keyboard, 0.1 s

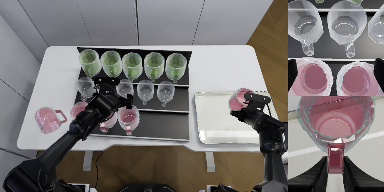R 393 757 310, 13 83 54, 97 1 -25, 18. L -131 699 351, 1 85 53, 100 2 -5, 99. Camera 881, -2 89 46, 100 2 0

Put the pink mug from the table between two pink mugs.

R> r1 x18 L> a14 f1 s2 q1
